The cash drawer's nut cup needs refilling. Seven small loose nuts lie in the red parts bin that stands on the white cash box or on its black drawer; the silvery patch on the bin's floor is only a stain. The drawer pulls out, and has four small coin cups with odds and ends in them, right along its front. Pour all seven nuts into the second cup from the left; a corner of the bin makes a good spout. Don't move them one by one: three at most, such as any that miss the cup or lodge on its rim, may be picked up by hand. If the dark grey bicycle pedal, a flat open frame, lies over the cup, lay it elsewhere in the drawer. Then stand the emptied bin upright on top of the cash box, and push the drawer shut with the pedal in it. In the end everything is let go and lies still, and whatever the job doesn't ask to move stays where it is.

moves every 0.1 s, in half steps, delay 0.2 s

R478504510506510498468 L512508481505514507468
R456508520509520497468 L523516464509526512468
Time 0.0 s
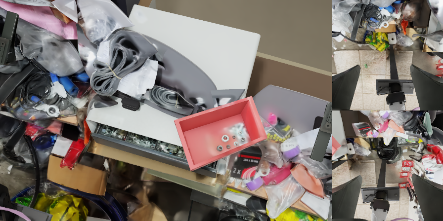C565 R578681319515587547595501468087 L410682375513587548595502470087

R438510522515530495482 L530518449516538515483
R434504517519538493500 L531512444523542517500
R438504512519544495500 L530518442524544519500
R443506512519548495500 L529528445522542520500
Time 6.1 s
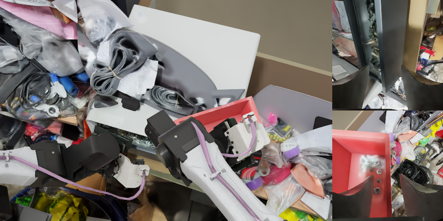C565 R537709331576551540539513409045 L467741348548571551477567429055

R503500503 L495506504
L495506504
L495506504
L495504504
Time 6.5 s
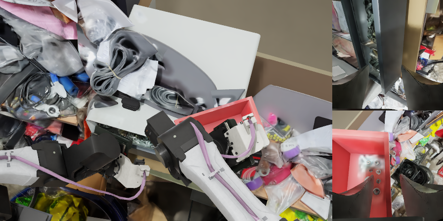C565 R537710332576551539538514409045 L467741348548572551476566429055

L496504501
hold
R502502499501500497460 L498502501500500500460
R502502499499500498460 L500500500500500500460
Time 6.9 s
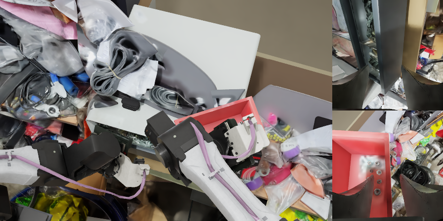C565 R537709332577550540538515409045 L466742348547572551476566429055

R500502500500500500476 L500500500500500500463
L502494506504500499473
L502494506504500499473
L502494506504500499473
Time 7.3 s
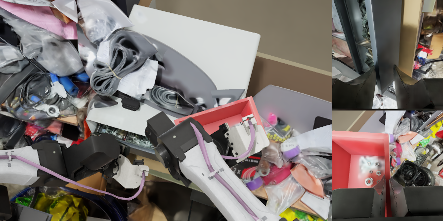C565 R537710332577550540538515409003 L466743348547573549476564428028

L502494506
L502494506
L502494506
L502494506
L502494506
L502494506
L502494506
L502494506
L497494486
L491496469
L480496444
L474496422
L479494435
L478494438
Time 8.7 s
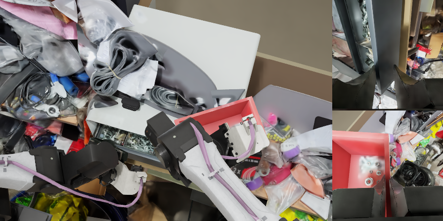C565 R537710332577550540538515409003 L464743342547573550476565428028

L478494433
L480492439
L481492441506500498490
L483490447506500498490
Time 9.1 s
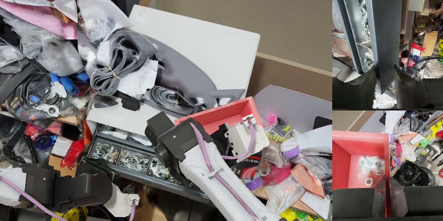C565 R537710332577550540538514409003 L460744331546574549476564427028

L484490449506500498490
L489488464508498497490
L492488471508498497490
L494488477508498497490
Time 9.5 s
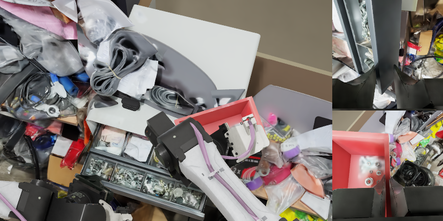C565 R537710332577550540538514409003 L457744321547574549476564427028

L495486481508498497490
L496486484508498497490
L497486486508498497490
L497486486508498497490
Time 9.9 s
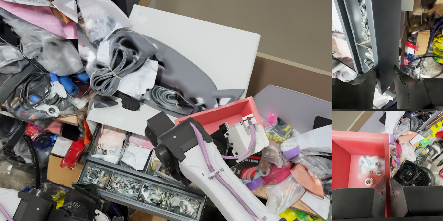C565 R537710332577550540538514409003 L456744316547574549476564427028

L497486486508498497490
L500486487508498497490
L502484493508498497490
L504484499508498497490
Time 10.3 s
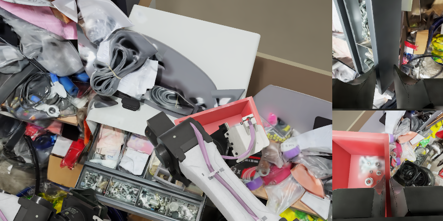C565 R537710332577550540538514409003 L455745313547574549476564427028

L504484501508500497490
L504484501508500497490
L503484501508500497490
L503484501508500497490
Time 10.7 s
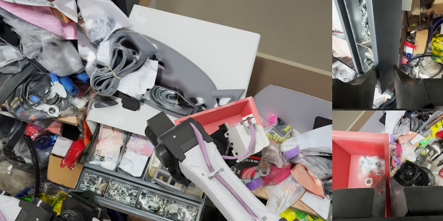C565 R537710332577550540538514409003 L455745313546574549476564427028

L505484502508500497490
L506484506508500497490
L507484508508500497490
L505486509508500497490
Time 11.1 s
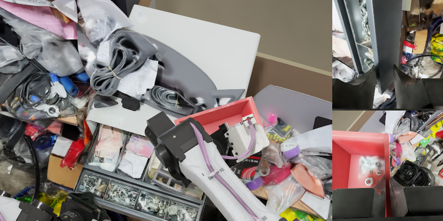C565 R537710332577550540538514409003 L454745312546574549476564427027

L505486509508500497490
R505462509509496501498 L503492503504500499529
R511422519518490504498 L500500500500500500529
R497396514517476513498 L488486485497500499523
R483372506514462521498 L474482463487500500500
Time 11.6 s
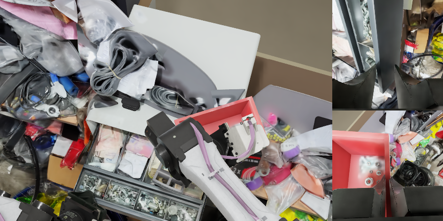C565 R537709332577550540539514409003 L454743313546572552476566429042

R478374497512454521498 L470468453475494494500
R476392492509448518498 L475460454462486488500
R476418487503446514498 L476456481449478482500
R476434485498444511498 L474456505440472481500
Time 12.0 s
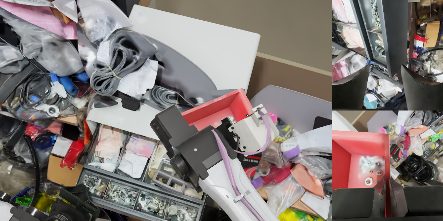C565 R533700332561559553552520417003 L450736312545571555470570435055

R479448484496444508498 L471460525440472481500
R483458483496444506498 L472462529443478482500
R483462483498444505498 L475472524450486486500
R479462482498444505498 L481476518453492487500
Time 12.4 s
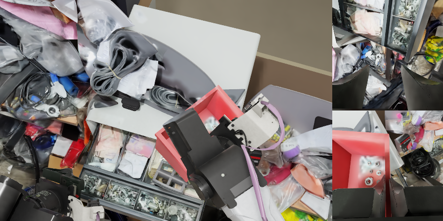C565 R528694330538566565573522435003 L445723319546573550492560420055

R477464483498442507498 L486480509456496484500
R476466485498442507498 L491484505458500483500
R473468484500440506498 L494486500461502480500
R469468484501438508498 L499486498462504478500
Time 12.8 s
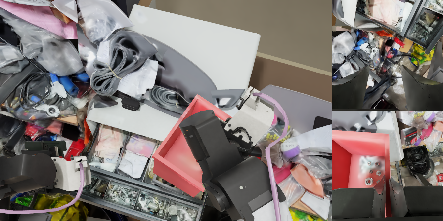C565 R525694327518572567588518456003 L439715329545575548511549413055

R466470483501438508498 L503486497463504475500
R466470483501438508498 L507484495465506472500
R463472481501438508498 L511484494465506468500
R462474482501438508498 L513484495468506465500
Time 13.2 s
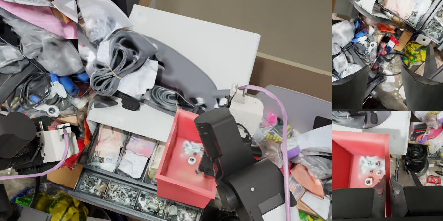C565 R521696325499578563597516482003 L432711336543577547524541412055

R459476481498436507498 L515484495469506462500
R459480481496436508498 L517484494471506462500
R456482484496436506498 L518486496472504459500
R453474487499436509498 L516486498474504456500
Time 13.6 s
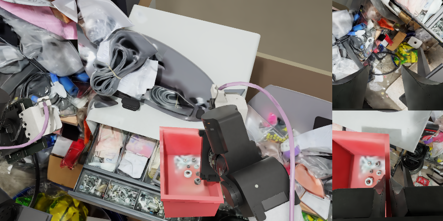C565 R518698321482582554598515510003 L426708341544577546537531412055

R452468485501436508498 L514488497477502453500
R451466488502436510498 L516488496480502452500
R449466489502436510498 L515490495484502450500
R447470487501436508498 L513490495488500449500
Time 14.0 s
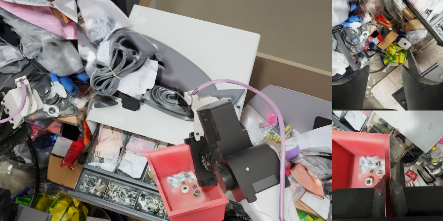C565 R514702318471588537592515537003 L419708343546578543550517415055

R444472486502436506498 L527486499496506455500
R441472485502436506498 L541480502503512461500
R442474487502436506498 L547480500505514466500
R444476486501438504498 L544484499501510468500
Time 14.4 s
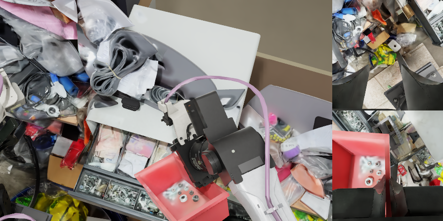C565 R509705315466592521578515561003 L414709343550576541557507418055

R445478488503438501498 L540484498500508470500
R443480491503438501498 L538486499498506471500
R445480494504440499498 L535488498499506473500
R447482496506440498498 L533488499500506477500
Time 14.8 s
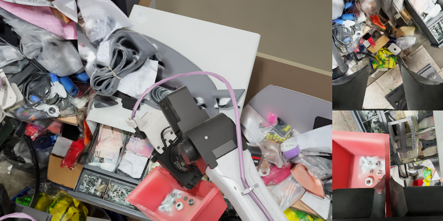C565 R503707313468595505557515581003 L416708343554574541555506417055

R449482499509442495498 L529490498500506481500
R452482502510442492498 L523494498498504484500
R452482509514444491498 L518498496498504488500
R454484513517444489498 L512500498499502492500
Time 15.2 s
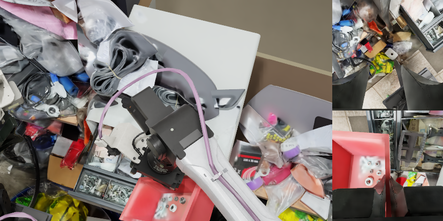C565 R496709311475597494531514594003 L418707343559570540554503416055

R456484518521444488498 L506502498
R456482520521446488498
R456482526526446489498
R458480530528446488498
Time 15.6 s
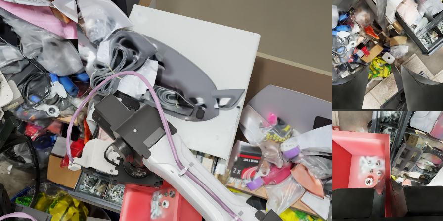C565 R489710312487599492504508600003 L420707343563567539553500415055

R457478533528446490498
R458476536530444489498
R457474539531444491498
R458472543533444490498
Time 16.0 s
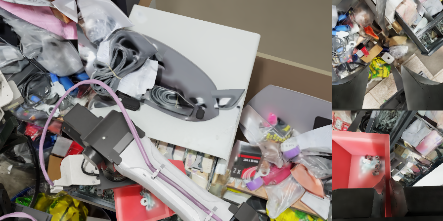C565 R482712315496600499477500597003 L420707343563567539553499415055

R459470545533444490498
R458470547533442492498
R456470550531440493498
R454470550531438493498
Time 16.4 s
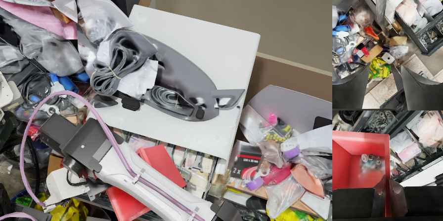C565 R475713319501600508451493587003 L420707343563567539553500415055

R456472550528438490498
R460472548526436489498
R466474546522436486498
R470474545520436484498
